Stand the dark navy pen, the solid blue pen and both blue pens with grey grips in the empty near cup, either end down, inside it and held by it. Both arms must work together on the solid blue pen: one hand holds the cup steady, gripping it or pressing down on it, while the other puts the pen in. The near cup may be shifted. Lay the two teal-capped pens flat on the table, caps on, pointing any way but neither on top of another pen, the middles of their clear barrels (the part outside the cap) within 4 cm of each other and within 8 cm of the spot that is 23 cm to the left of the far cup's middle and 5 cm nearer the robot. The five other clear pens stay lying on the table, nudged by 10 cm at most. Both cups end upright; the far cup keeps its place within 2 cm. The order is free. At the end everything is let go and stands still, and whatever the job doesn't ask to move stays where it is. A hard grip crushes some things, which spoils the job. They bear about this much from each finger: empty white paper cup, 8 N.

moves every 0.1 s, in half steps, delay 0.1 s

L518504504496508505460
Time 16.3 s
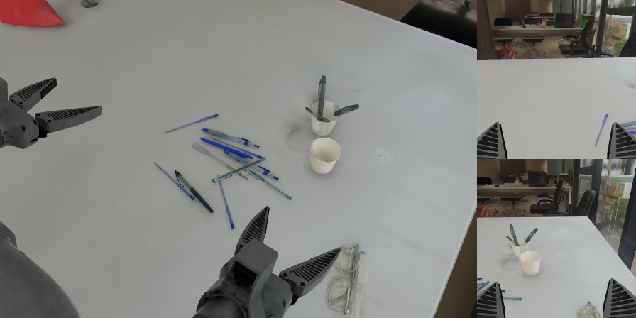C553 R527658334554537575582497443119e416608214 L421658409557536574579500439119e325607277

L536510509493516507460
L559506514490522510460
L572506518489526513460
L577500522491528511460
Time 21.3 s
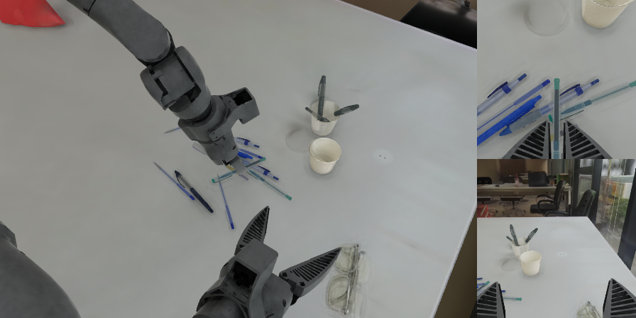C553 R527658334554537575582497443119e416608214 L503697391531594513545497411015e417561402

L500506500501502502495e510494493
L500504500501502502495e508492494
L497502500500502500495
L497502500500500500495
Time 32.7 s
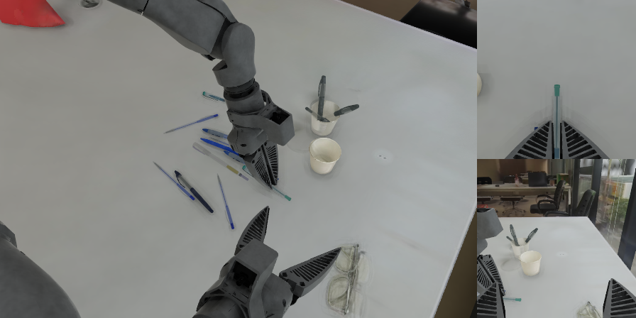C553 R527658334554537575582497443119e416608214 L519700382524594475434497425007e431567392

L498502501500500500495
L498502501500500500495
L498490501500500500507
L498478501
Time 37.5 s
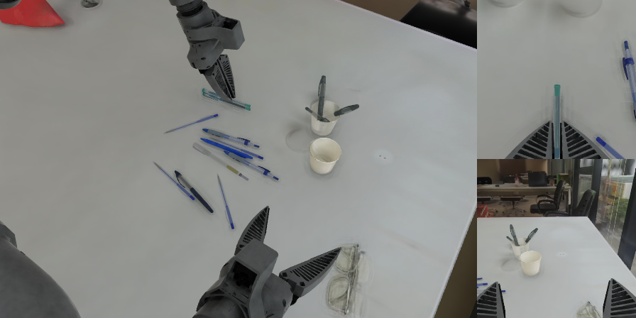C553 R527658334554537575582497443119e416608214 L497697444529594483457498410007e419576402

L499514498
L499516498
L497514495
L494514495
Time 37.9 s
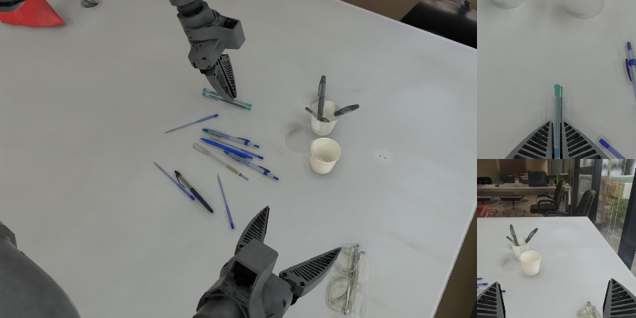C553 R527658334554537575582497443119e416608214 L498697445530594483457498410007e419577402

L494514495
L494512495
L494512495
L494512495
L494512495
L494512495
L494512495
L494512495
L494512495
L494512495
L494512495
L494512495500500503514
L494512495500500503509
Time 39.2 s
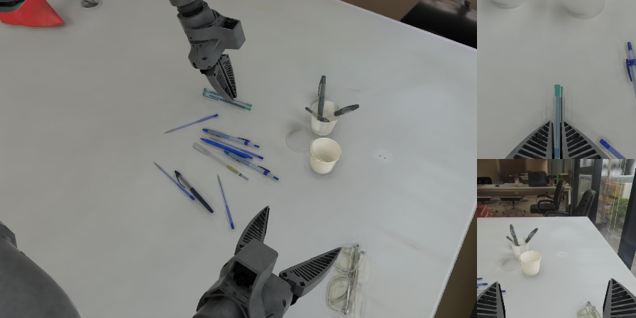C553 R527658334554537575582497443119e416608214 L498698445530594484457498410007e419577402

L495510496
L496506501
L497504502
hold
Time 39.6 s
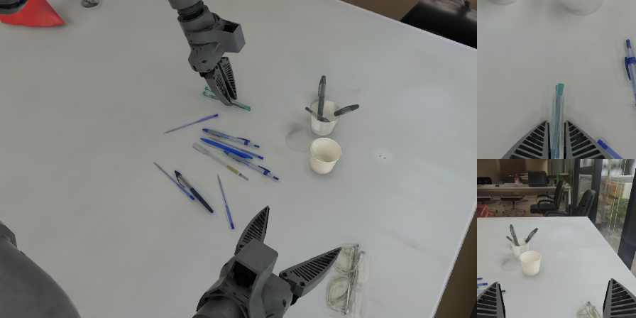C553 R527658334554537575582497443119e416608214 L497699444529594483457497410016e420577402

L500482500
L500464500
L487452492500490500500
L474450484502482499500
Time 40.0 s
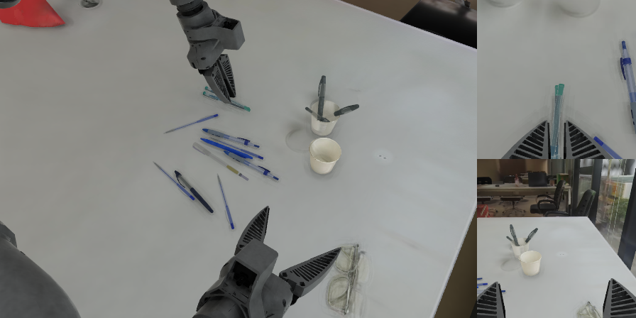C553 R527658334554537575582497443119e416608214 L496696443529594483457497410016e417574403

L455460478502472499500
L445474475502466499500
L442482470500464500500
L441484468499466498500
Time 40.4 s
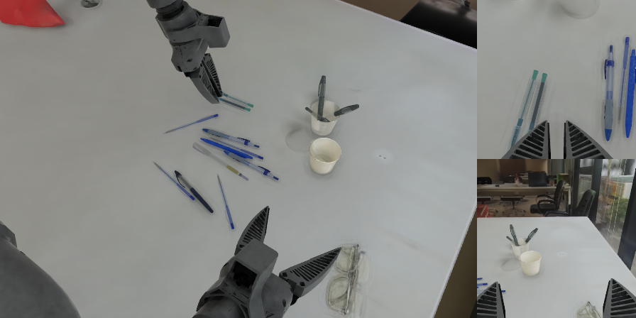C553 R527658334554537575582497443119e416608214 L487691437531594490476498403016e399563409

L441488468499466498500e402506513
L439490470500464500500e407518510
L430504464500464503500
L432506463498466501500
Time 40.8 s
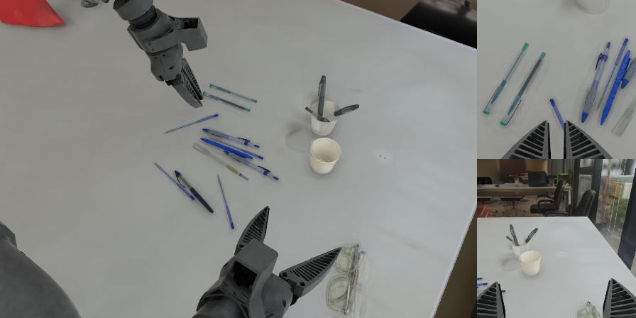C553 R527658334554537575582497443119e416608214 L477688431534594499501498400016e381563412

L437504464498466501500
L442504467500468500500
L464500481500480500500
L474500484499482498500
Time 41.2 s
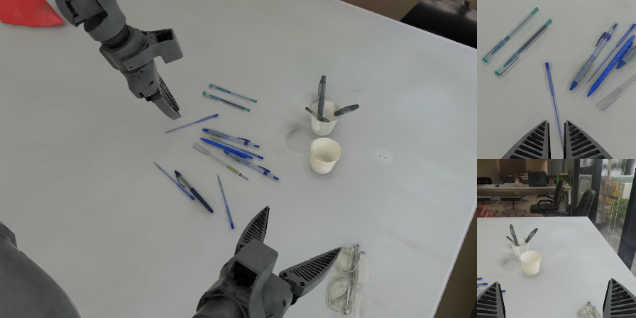C553 R527658334554537575582497443119e416608214 L465689424532594506523498403016e368566411

L474502484502482499500
L473504482500484500500
L481502487499486498500
L486502490499488498500e479514495
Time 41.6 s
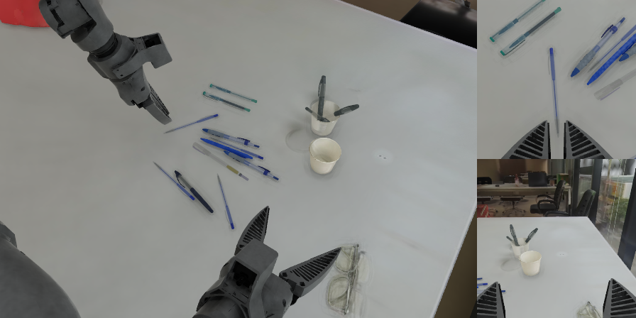C553 R527658334554537575582497443119e416608214 L460689421532594510534498406016e363567410

L489508491500492500500
L490512493
L495510493498496501500
L495510496500494500500
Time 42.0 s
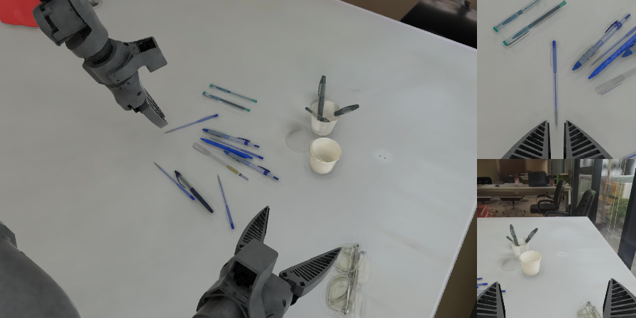C553 R527658334554537575582497443119e416608214 L458690419532594511538498407016e361569409

L495510496
L495510493
L497506500
hold
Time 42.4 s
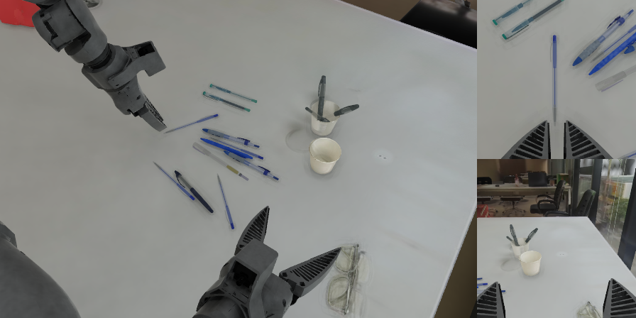C553 R527658334554537575582497443119e416608214 L457692418531594511540498408016e360570409

hold
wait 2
R509506516500492500500 L515498494500506503500
R518512532500482500500 L532496487499514506500
R526518550503474500500 L550492477499524508500
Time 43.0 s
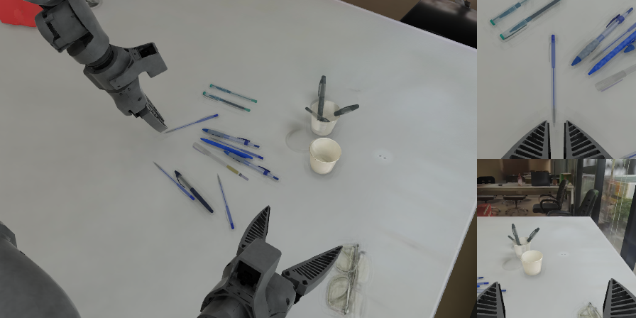C553 R528659335551538577584497446119e420612214 L458693418530595511537499407016e363570410

R531518561504468499500 L562486473500530510500
R535518566504468499500 L565486471503532510500
R535516566503468500500 L566486473503532510500
R536516565502468499500 L568488471501534512500
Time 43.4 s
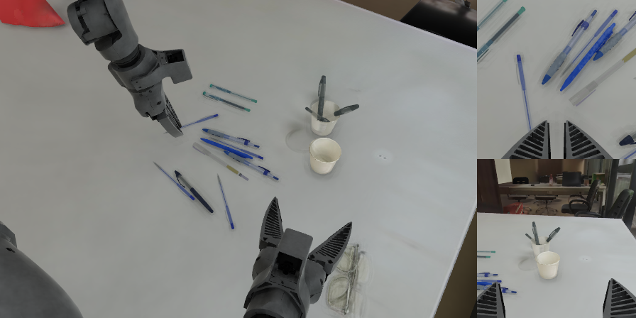C553 R533664346533537587594499465119e439632217 L469692413524597505518501402016e379567412

R538518564503468498500 L566488473501534512500
R538520564504468499500 L567490470500532510500e598486482
R541516562503468498500 L567490470500532510500
R541516562503468498500 L566490468501532512500
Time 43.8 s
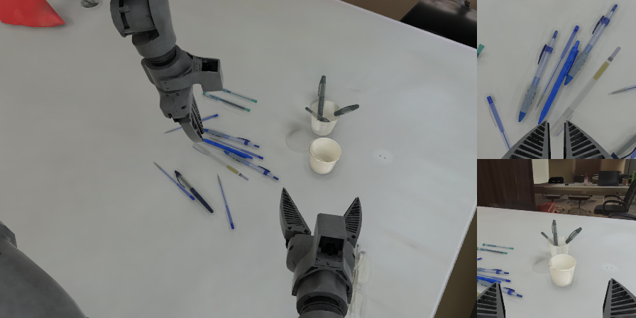C553 R539670358512536593599500487119e464643224 L481690408517598501495501400016e399565409

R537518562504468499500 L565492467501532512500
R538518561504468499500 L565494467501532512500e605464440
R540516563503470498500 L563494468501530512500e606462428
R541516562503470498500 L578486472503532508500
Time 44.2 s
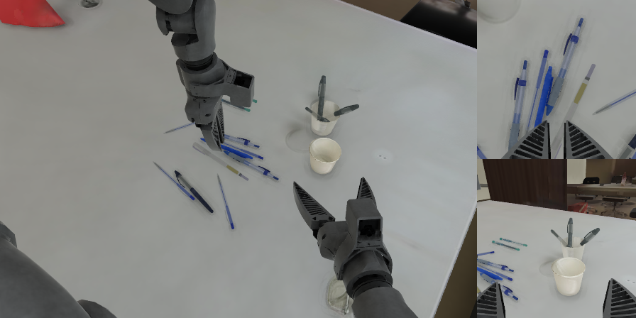C553 R545676369490535593599501510119e486647236 L492691402508600498473500404016e419561400

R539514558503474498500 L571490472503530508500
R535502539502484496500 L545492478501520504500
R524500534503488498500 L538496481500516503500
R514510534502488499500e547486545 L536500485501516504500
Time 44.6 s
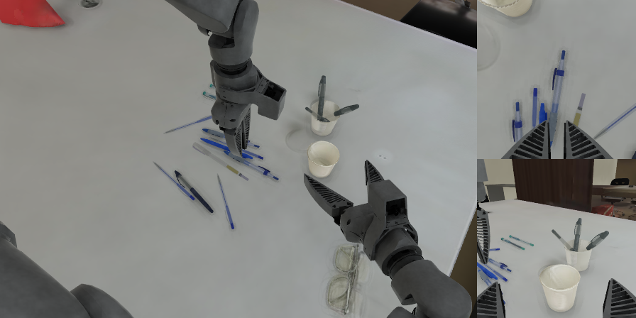C553 R550680378475533591596501526119e502647251 L503690398503600498457499410016e434559387

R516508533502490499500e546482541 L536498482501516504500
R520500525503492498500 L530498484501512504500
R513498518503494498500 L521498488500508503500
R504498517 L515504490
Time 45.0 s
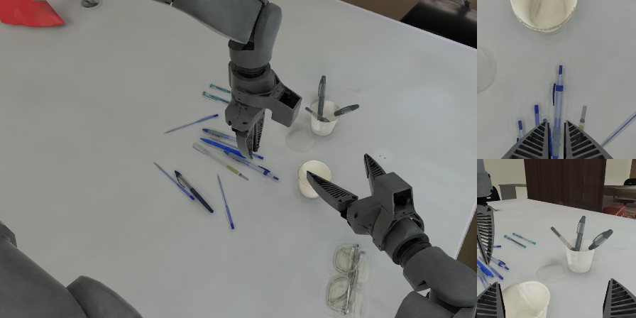C553 R552682383469533589594500533119e509645258 L509690396499600498449498414016e441561379

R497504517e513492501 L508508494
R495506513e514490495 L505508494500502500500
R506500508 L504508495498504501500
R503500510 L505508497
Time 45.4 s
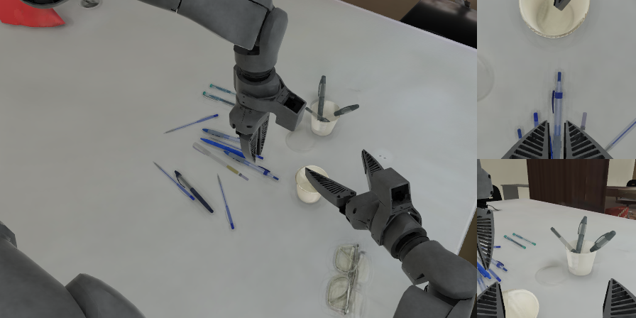C553 R551683386468533589594500534119e511644260 L510691395499600498447498415016e443562377

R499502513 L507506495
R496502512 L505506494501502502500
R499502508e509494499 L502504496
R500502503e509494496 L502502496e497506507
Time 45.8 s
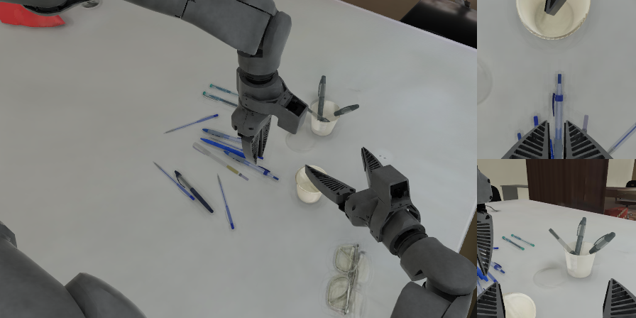C553 R551684388468532589594500534119e511643261 L511693395498600499446498416016e444564375

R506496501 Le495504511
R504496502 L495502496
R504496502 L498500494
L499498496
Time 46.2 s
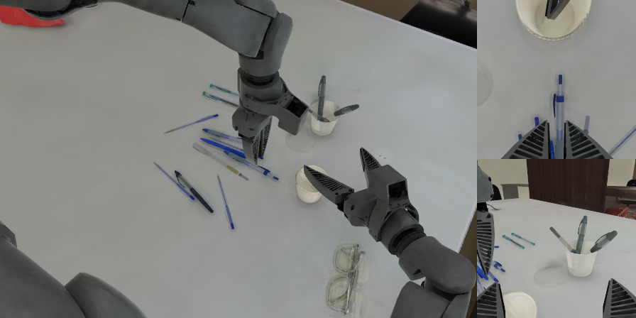C553 R551684388468533589594500534119e512643260 L511693395498600499445498416016e444565376

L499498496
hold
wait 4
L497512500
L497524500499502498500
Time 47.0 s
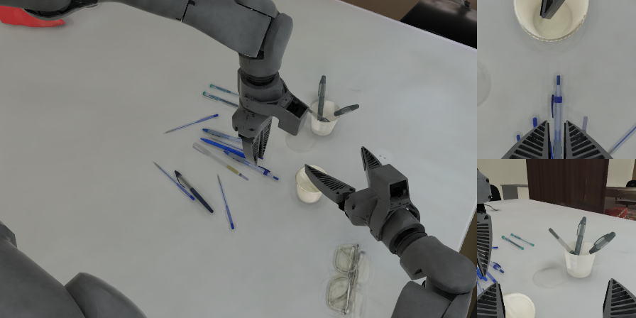C553 R551684388468532589594499534119e512643260 L511693395498600498445497416016e444566376

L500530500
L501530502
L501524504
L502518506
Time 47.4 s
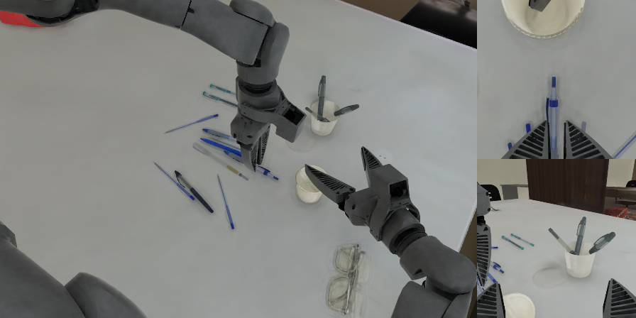C553 R551684388468532589594499534119e512643260 L510698394498600497445496417016e443568377

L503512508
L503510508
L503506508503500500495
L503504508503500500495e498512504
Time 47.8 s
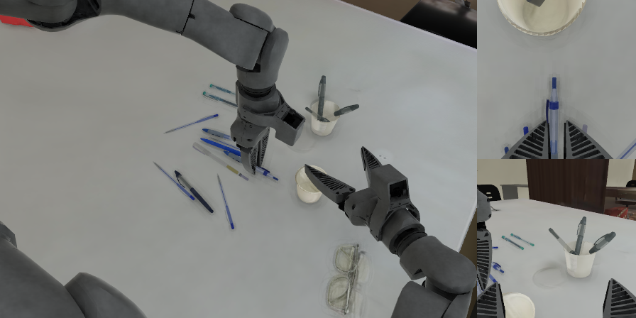C553 R551684388468532589594499534119e512643260 L510700393498600497445496417016e444570376

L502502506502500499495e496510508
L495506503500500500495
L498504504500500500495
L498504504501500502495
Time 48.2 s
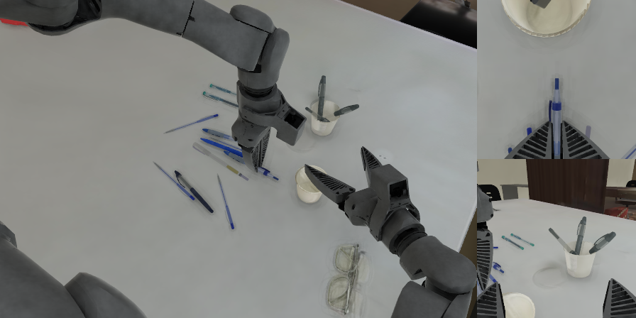C553 R551684388468532589594499534119e512643260 L511700394498600498445497417008e443571377

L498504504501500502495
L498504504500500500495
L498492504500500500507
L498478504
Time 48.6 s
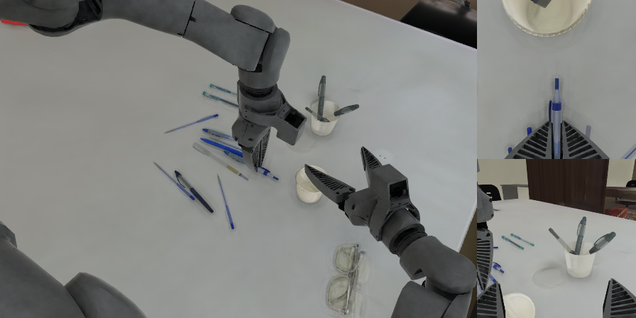C553 R551684388468532589594499534119e512643260 L511700394498600498445497416008e444571376

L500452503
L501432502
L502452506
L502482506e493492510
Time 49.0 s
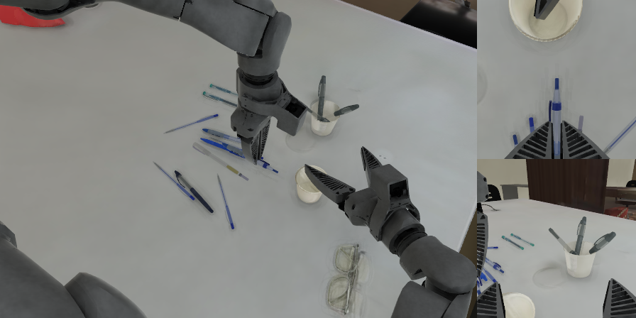C553 R551684388468532589594499534119e512643260 L510692394498600497445496417008e442565378

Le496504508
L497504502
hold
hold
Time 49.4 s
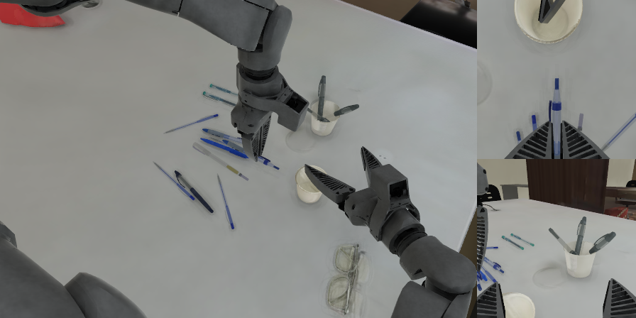C553 R551684388468532589594499534119e511643259 L511690394498600498445497416008e441564379

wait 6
R488502486500510500500 L505490487499502491500
R478502472500520500500 L511480470496504483500
R457516447497528502500 L511468460492506479500
R449524435495534503500 L513462456490506473500
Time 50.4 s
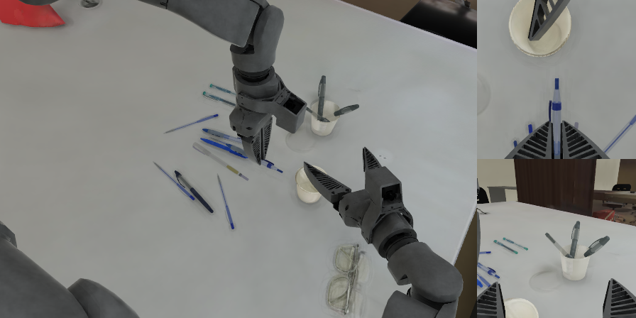C553 R550681386478531593597498523119e506644250 L513688390506600495443499418008e436562386

R441528431495534503500 L515460455488506469500
R440528432496534505500 L510464456488506469500
R453542462498528504500 L517468458488508466500
R459562490495520503500 L527466459486508463500
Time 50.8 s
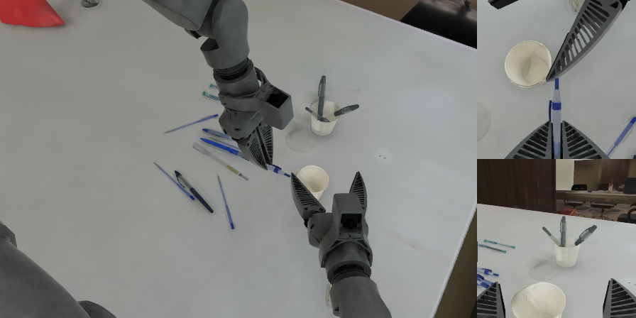C553 R545682376500531595600498500119e489644230 L515681382523597489440505420008e422561399

R464554518498508504500 L537464459485510462500
R470538534 L542464458485510459500
R485516538504496499469 L538470468487510460500
R504516527502500499469 L525478480486508463496
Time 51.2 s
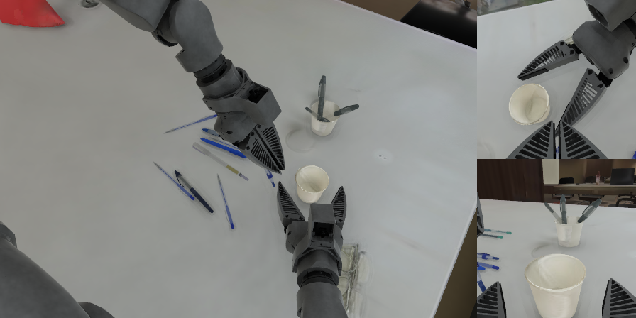C553 R539695378508533594600500491109e481646231 L522674374549584477437516424004e405568408

R505510514500500500485 L524482485487506465500e435560519
R503502505 L522488487486506466500
L500500500500500500500
R500500500 L500500500500500500500
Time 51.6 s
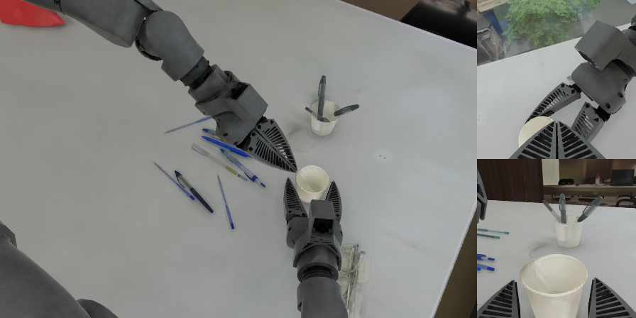C553 R540696381508532594600501491084e481648234 L527672372564571469438524426000e394577412

L512486496499502491507
L503496498
hold
hold
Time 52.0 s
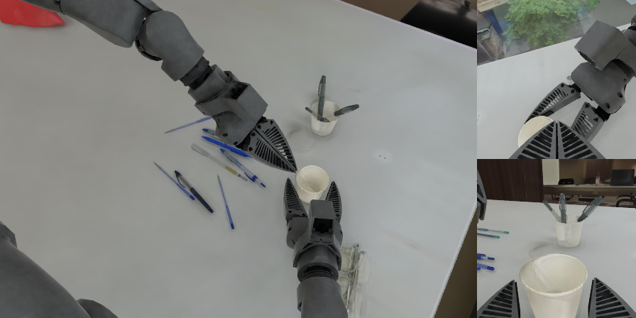C553 R540696381508533594600500491084e481648234 L528671371565569468438524426000e394578412

hold
hold
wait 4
L490508510505502511514
L478516521511502522513
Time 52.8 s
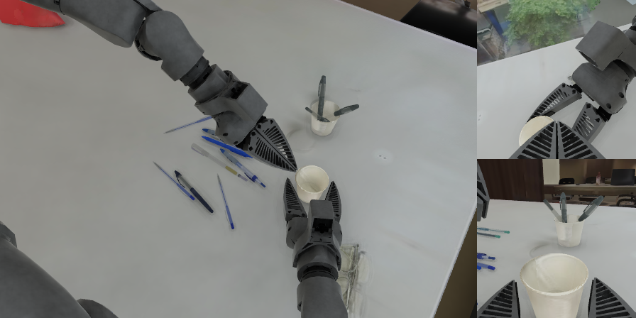C553 R540696381508533594600500491084e481648234 L527671372564570469437524426002e395577411

L470520531515500531509
L467522536517500534500
L465522537517502534500
L467524536517502534500
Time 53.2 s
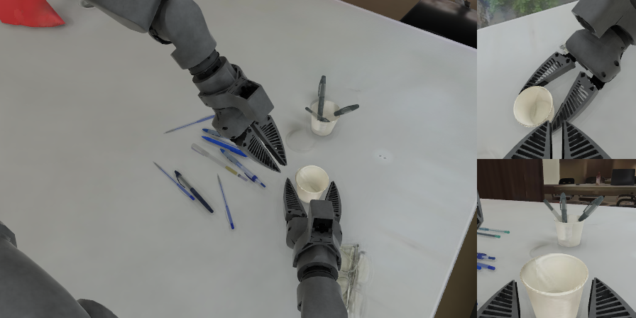C553 R540696381508533594600500491084e481648234 L521676377548585476432518429012e403569409

L467526536517502534500
L468526538517502534500
L469526539517500534500
L471526535518500532500e575492450
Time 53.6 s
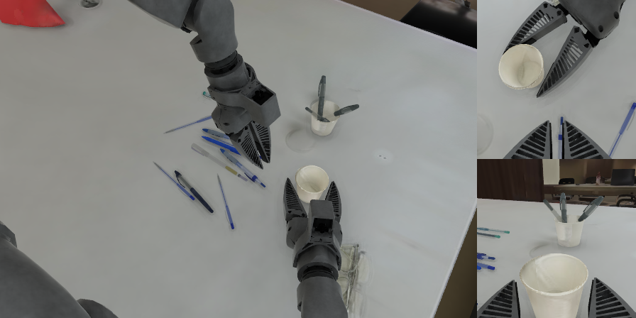C553 R540696381508533594600500491084e481648234 L513682385524596486428508431012e417562402

L483514522512502521500e547500466
L485518513508500519500
L480524517508500519500
L483520517507500517500
